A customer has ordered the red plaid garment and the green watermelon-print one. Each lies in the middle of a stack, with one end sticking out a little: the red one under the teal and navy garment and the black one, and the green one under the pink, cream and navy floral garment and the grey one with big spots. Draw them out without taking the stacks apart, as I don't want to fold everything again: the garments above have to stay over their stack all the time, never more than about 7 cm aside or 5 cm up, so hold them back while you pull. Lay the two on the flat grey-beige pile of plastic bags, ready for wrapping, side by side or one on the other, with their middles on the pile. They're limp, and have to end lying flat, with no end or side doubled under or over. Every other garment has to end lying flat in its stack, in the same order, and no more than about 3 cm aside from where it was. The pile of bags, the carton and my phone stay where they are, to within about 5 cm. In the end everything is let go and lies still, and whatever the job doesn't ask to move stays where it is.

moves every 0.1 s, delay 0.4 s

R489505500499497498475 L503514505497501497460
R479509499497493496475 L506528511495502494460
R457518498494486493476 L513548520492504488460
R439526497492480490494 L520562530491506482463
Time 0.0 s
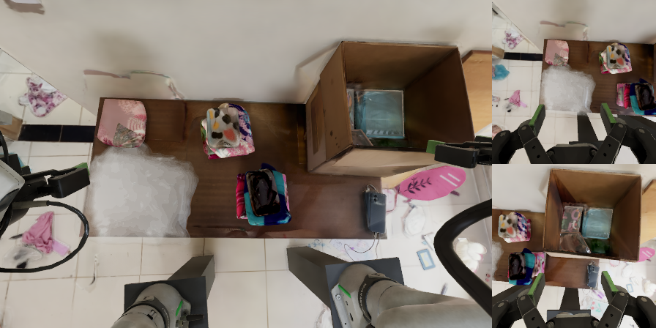C578 R601614281495589545600500509091e599568132 L422613268496589546600501506090e449567121

R426534495490474488500 L528572533490508479478
R420540494489471487500 L532577533489509477488
R419546494488469488500 L535578528489509477500
R420549494488468489500 L537577523489508478500
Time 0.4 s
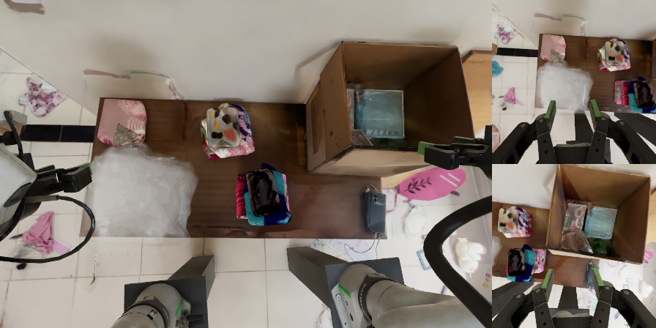C578 R592618280496591542598495519066e602566134 L425623270504591541600494505050e445562127

R423554494488467490500 L539575517490507480500
R425557493487466490500 L540574512490507481500
R429561492487466491500 L540573506490507483500
R431563491487466492500 L538574502490507484500
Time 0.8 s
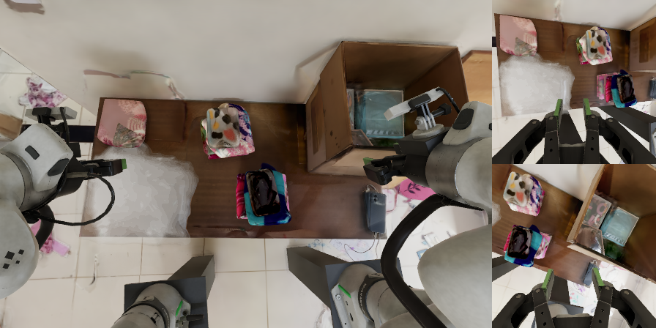C578 R572628278498595532588486545066e607560142 L434644276527591531596473498038e434551143

R434566491487466494500 L536575499490506487500
R437569489486467495500 L534576497490506489500
R442572488486467496500 L536575493490507489500
R445574488487467496500 L538574492491508488500
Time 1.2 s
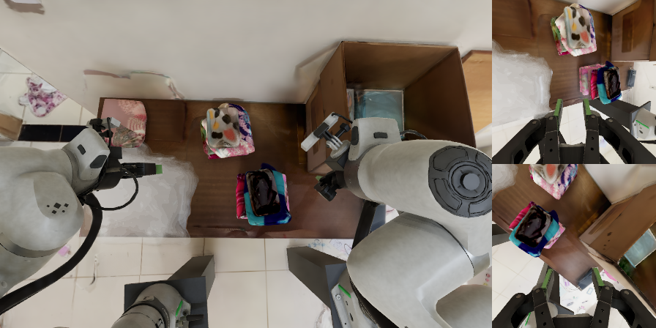C578 R549649273501598520562484577066e605549162 L450669276552584517585448496038e428544172

R449571489488469498500 L542571492492508487500
R453567491490471499500 L547569491493507486500
R459548496493477501500 L551562491495507486500
R465531501496482503500 L551555491496506485500
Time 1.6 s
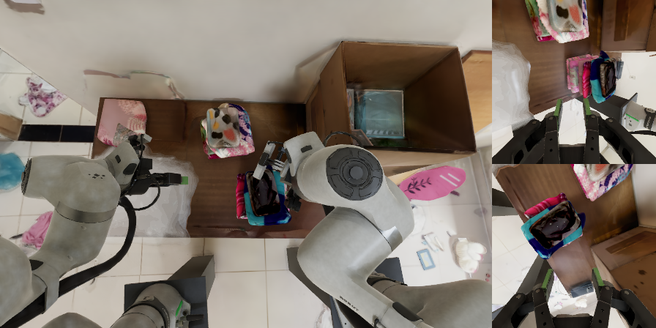C578 R533670268502600508530491595066e595542185 L464689271565575506576435497038e440545201

R475513504498490503500 L543537498499504486500
R484502503499495502500 L536521505501502488500
R490497502500498502500 L522507509502501491500
R492496500 L512498510503499494500
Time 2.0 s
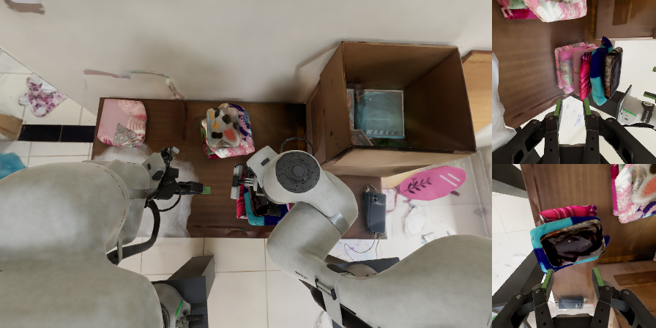C578 R524686266502600501506499600066e584542202 L477706266574567496567426498038e457555223

R493496499 L506494509503498495500
R494497499 L503493507503498496500
R495497499 L503494505503498496500
R497498499 L504495505503498497500
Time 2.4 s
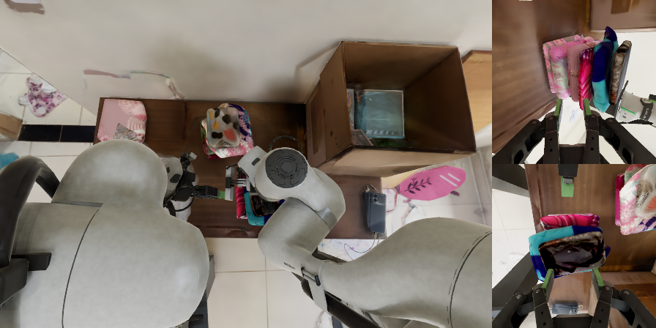C578 R520689267501600500500500600066e580544207 L487715265579560491560420497038e464565235

R498498500 L503496504502499497500
L503497502
L502497501
hold
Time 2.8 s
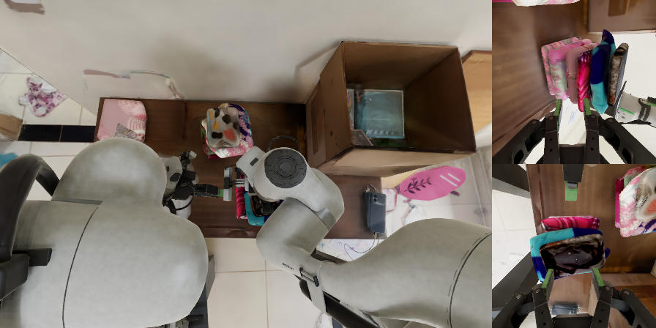C578 R519688267500600500499500600066e580544207 L487714266580559492559419497038e464566235

hold
hold
R494505497499499502500 L506504498
R486511495498499505500 L512508495
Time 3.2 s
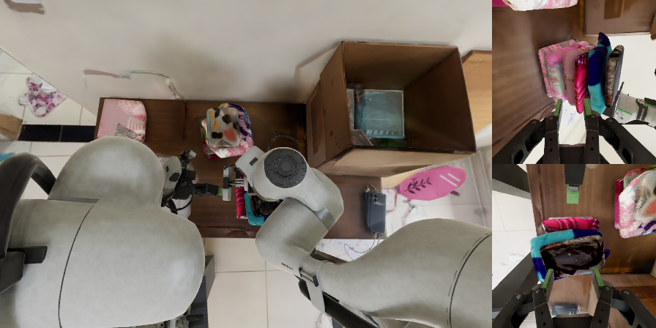C578 R518688267500600500499500600066e580544207 L488714267582557494557418496038e463566235

R474518493498498508500 L517512494
R466526491498497511500 L518516492
R470528492498498509500 L512517491499500503500
R473537494498498508500 L510519492499501504500
R475543496498498507500 L510519492499501504500
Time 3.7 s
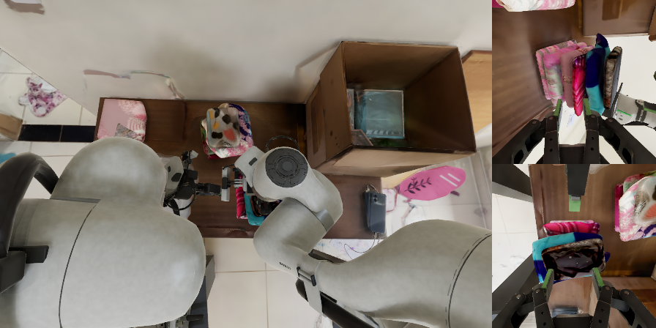C578 R516688266496600500499500600066e579544207 L491714267583556494556417496038e463566236

R479538498498499506500 L508517493499501504500
R486541501498499503500 L507516494499501504500
R492539504 L506515495499502504500
R496537506 L505515496500502504500
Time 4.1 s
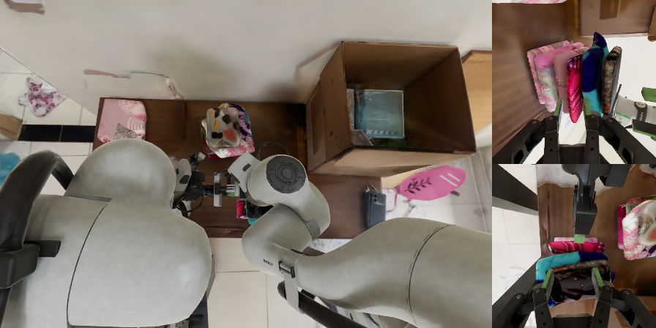C578 R506695263484599499496501600066e573547213 L497715266584555495555416496038e465567236

R498529505 L502514497500502504500
R498526504499501501500 L502514497499501504500
R497523504 L502514497499501504500
R498521504 L503515497499501504500
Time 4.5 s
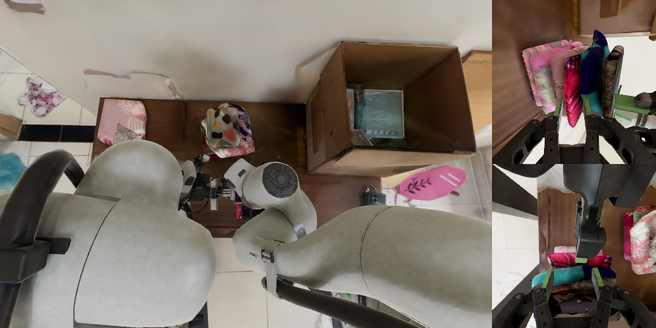C578 R503703262482598498495501600066e568550220 L499716265584555495554416496038e466567236

R498520504 L503515497499502505500
R498519503 L502515497499502505500
R498515503 L501514497499502504500
R497514504500500502500 L499513497499501504500
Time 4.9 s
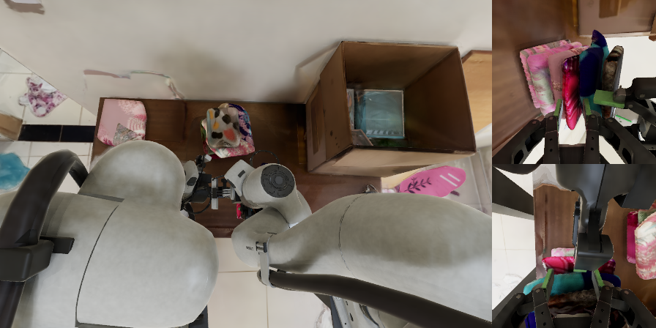C578 R503710263481598498495501600066e564554225 L501716265584554496554416496038e467568236

R496513506 L498513497499501504500
R496514507 L498513497499501504500
R497513505 L498513497499501504500
R498511504 L499511497499501503500
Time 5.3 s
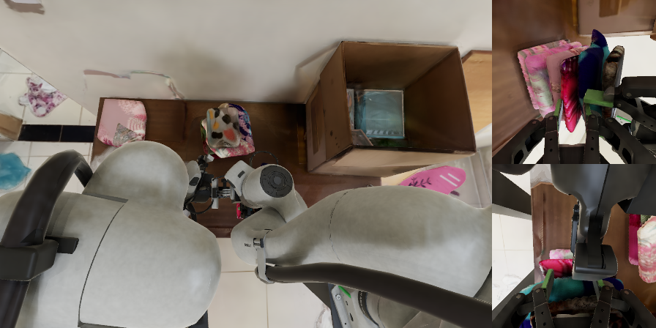C578 R502713263481598498495501600066e563556228 L502717265584555495555416496038e468568236

R498510503 L499508498
R499508502 L499504500
R500508502 L498501501
R500508502 L498499502
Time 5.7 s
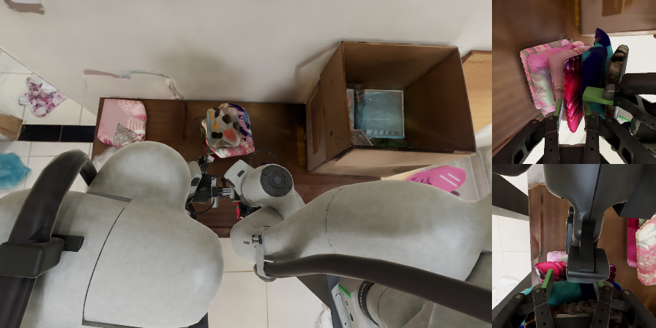C578 R501714264480598499495500600066e562558230 L502719264582557495556418496038e468569236

R500507501 L498497501
R499506501 L499497501
R499503501 L499497500
L500497500
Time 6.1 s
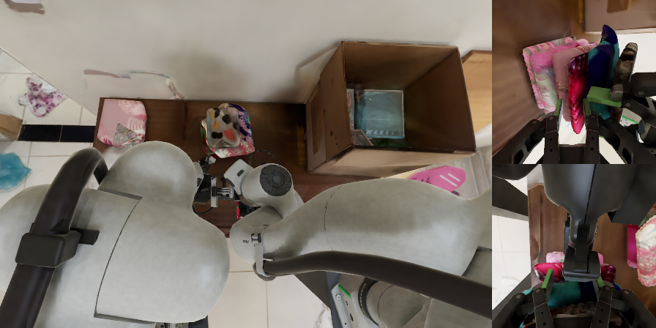C578 R501714265480598499495500600066e562558230 L502721264582557494557418496038e470570237

L500497499
R500498499 L500497499
R501498499 L501497499
R501498499 L501497499
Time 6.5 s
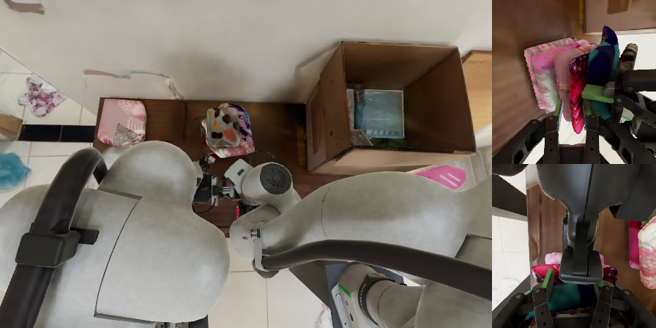C578 R501716265480598498496501600066e561559232 L501721264582558494557418496038e470570237

R501498500 L501497499
R501498500 L501497499
R501498500 L501497499
R501498500 L501497499
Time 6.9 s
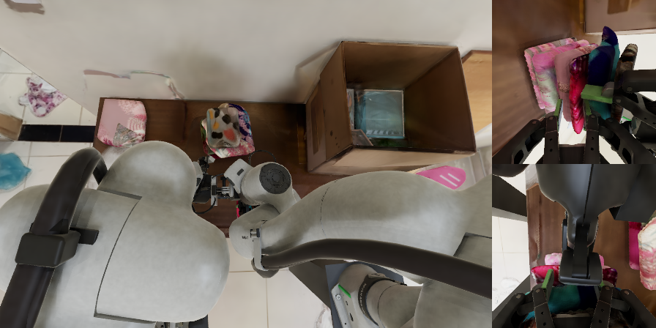C578 R501716265479598498495501600066e561560233 L501721265581558494558418496038e470570237

R501498500 L501497499
R502498500 L501497499
R502498500 L501497499
R502499500 L501497499
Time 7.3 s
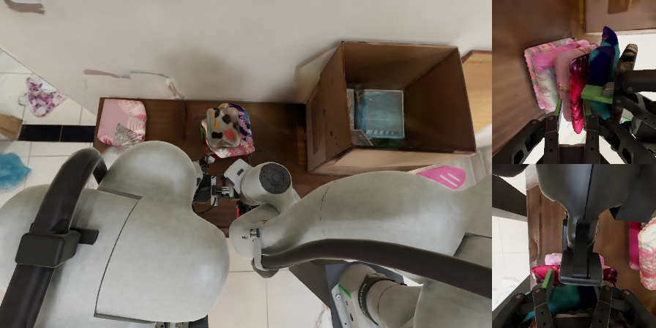C578 R501716265479598498495501600066e561560233 L501721265581558494558418496038e470570237

R502499500 L500498499
R502499500 L500498498
R502499500 L500499498
R502499500
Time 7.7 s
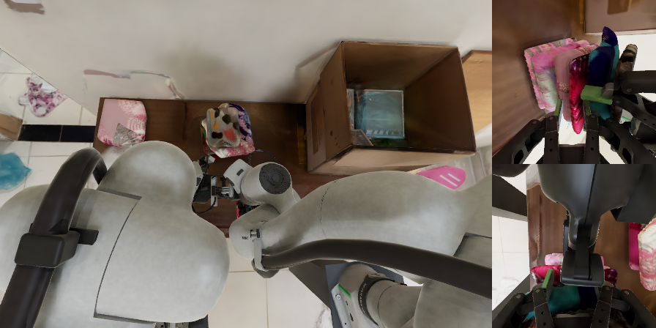C578 R501716265479598498495501600066e561560233 L501721265582558494557418496038e470570237

R502499499
R502499499
R501499499
R502499499
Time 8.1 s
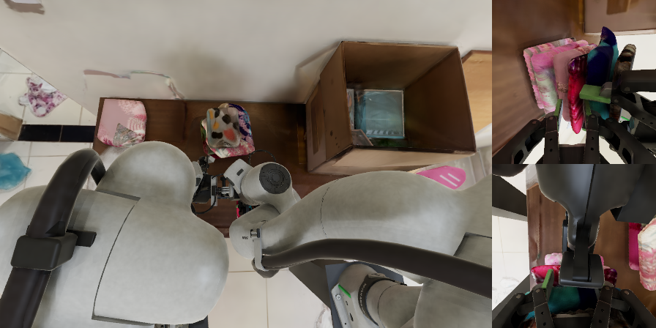C578 R501716265479598498495501600066e561560233 L502720264582557494557418496038e469570237

R501499499
hold
hold
hold
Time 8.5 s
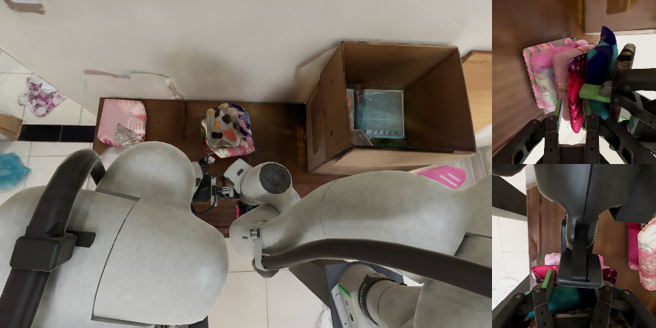C578 R501716265479598498495501600066e561560233 L502720264582557494557418496038e469569237

hold
hold
hold
hold
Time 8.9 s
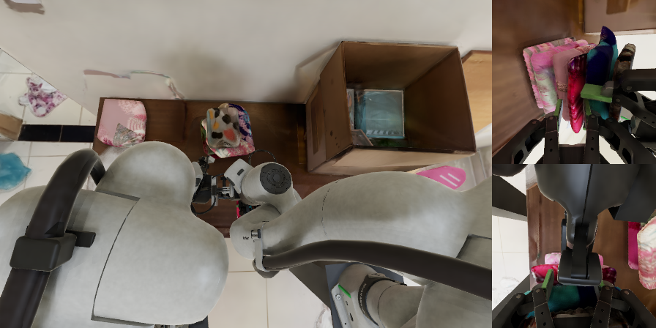C578 R501716265479598498495501600066e562559232 L502720264582557494557418496038e469569237

hold
hold
hold
hold
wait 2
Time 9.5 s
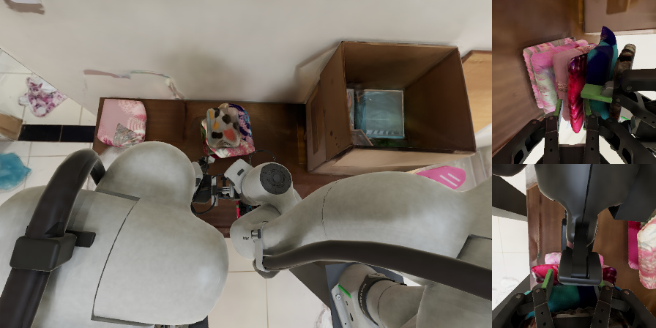C578 R501716265480598498495501600066e562559232 L502720264582557494557418496038e469569237

hold
hold
hold
hold
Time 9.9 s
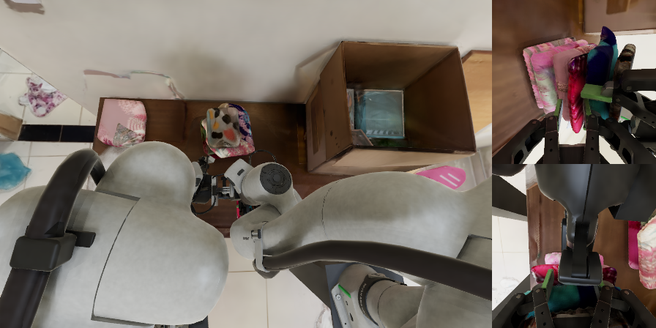C578 R501716265480598498495501600066e562559232 L502720264582557494557418496038e469569237

hold
hold
hold
hold
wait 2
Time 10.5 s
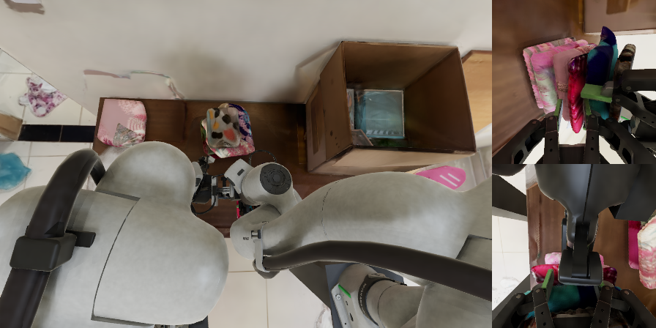C578 R501716265480598498495501600066e562559232 L502720264582557494557418496038e469569237

hold
hold
hold
hold
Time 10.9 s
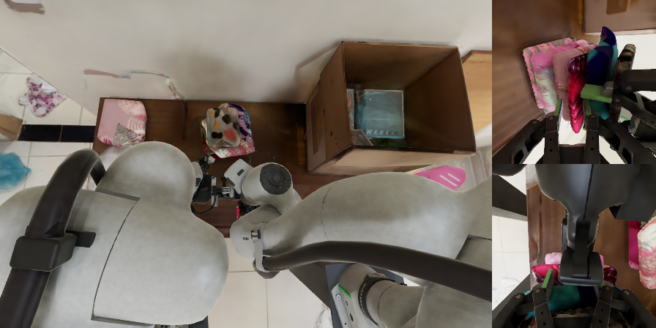C578 R501716265480598498495501600066e562559232 L502720264582557494557418496038e469569237

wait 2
L500500500500500500462
L500500500500500500462
L500500500500500500462
L499501501500500501477
L498501501500500501482
L499501501500500501483
L499501501500500501484
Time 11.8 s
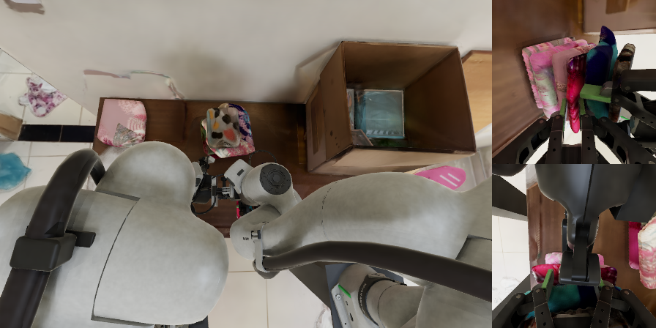C578 R501716265480598498495501600066e562559232 L502720264582557494557418496020e469569237

L499501501500500501484
hold
hold
hold
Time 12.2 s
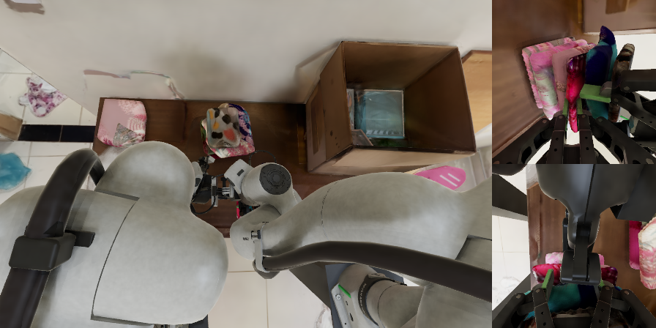C578 R501716265480598498495501600066e562559232 L502720264582557494557418496015e469569237

hold
hold
hold
hold
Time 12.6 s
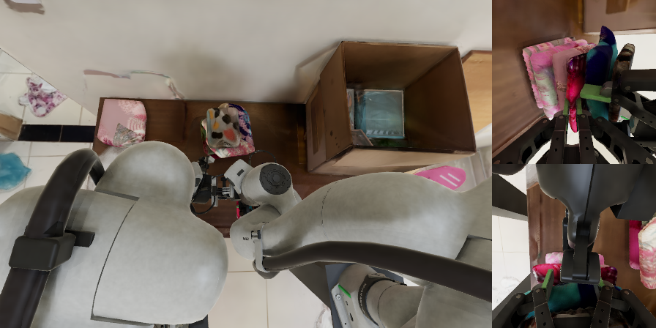C578 R501716265480598498495501600066e562559232 L502720264582557494557418496014e469569237

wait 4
R500500501 L491500500
R501500501 L482499499
L469498498501499502490
L459497498501498503490
L448497497501496507490
L443495494501494509490
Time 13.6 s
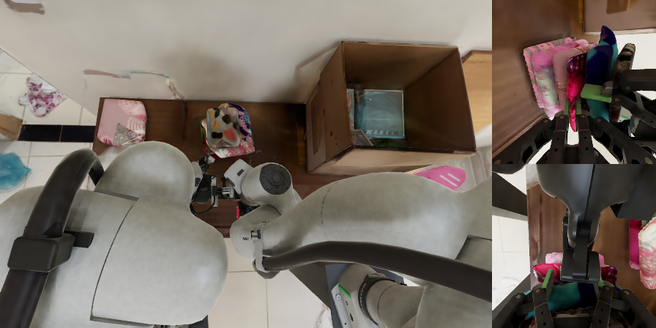C578 R501716265480598498495501600066e562559232 L501720264581558494557418496012e469569237

L440493491501492513490
L440491488501492514490
R502500500 L442492486501492515490
R502500500 L443493484500493514490
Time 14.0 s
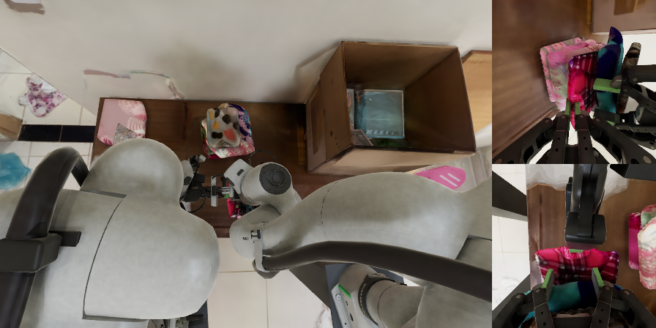C578 R501716265480598498495501600066e562559232 L489721265577563495563423496009e466568236

R502500500 L444496483499495514490
L445499483499496512490
L448501484498497511490
L449503485499498510490
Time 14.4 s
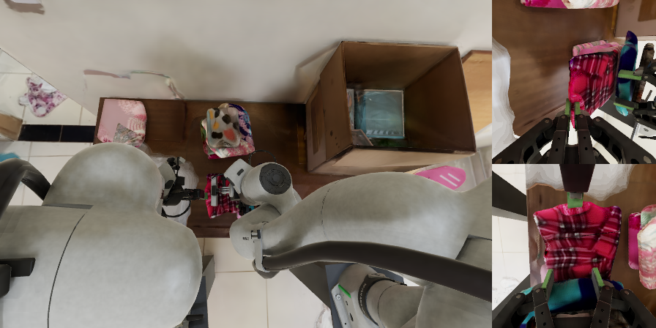C578 R501716265480598498495501600066e562559232 L472722264566575500575434499009e462564234

L450504486499499509490
L450505487499500509490
L448507486499501510490
L447509486499502510490
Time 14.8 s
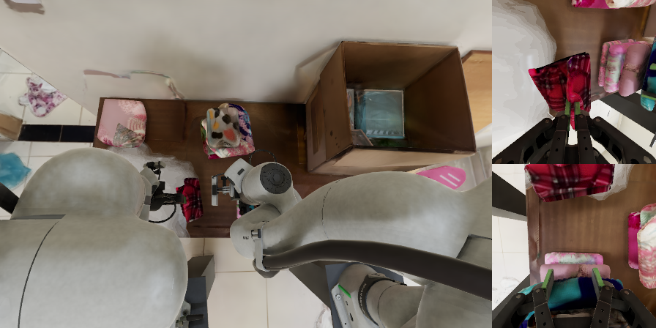C578 R501716265480598498495501600066e562559232 L453723261552585502585448502009e459561232

L445512485499503511490
L444514484498503511490
L442516485498503511490
L442516486498503511490
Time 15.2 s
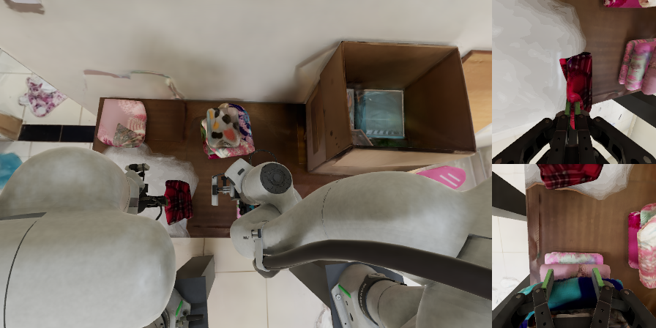C578 R502716265480598498496501600066e562559232 L435724259539592502592460503009e456561233

L441517488498503511490
L440518488497503512490
L440519488497503512490
L440520488498503512490
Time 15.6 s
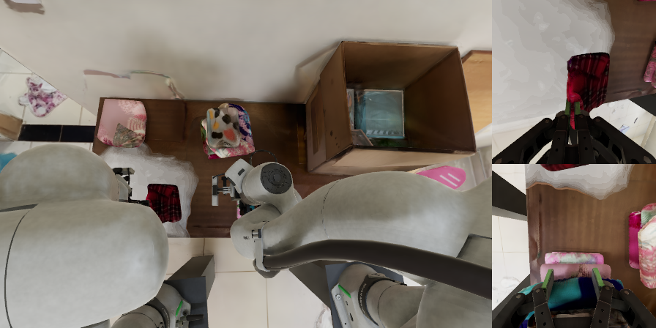C578 R502716265480598498495501600066e562559232 L419726256527596501596473502009e454563236

L451526491498502509490
L462532493499501506490
L476535499500500503490
L486536504501501501490
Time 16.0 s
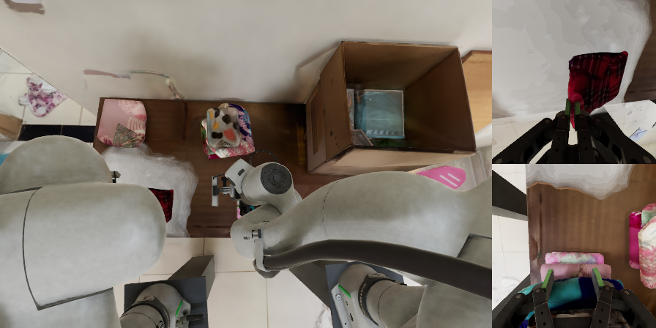C578 R502716265480598498495501600066e562559232 L404729254516599500599484501009e452567240

L492529504
L496521503
L498514501
L500510500
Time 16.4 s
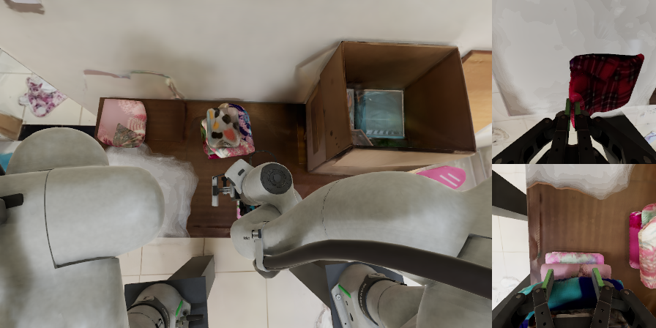C578 R502716265480598498495501600066e562559232 L394734253510599499600490500009e450574246

L501509500
L501508500
L501508499
L501507499
